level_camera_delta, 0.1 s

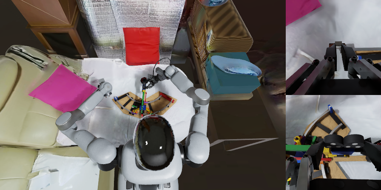R 7 1150 716, -71 70 0, 7 8 99, 71. L -350 1202 674, -23 89 39, 89 3 45, 12. Camera 1396, 0 88 47, 100 1 0

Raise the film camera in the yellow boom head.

R499496503500500500459 L521490488500504500488
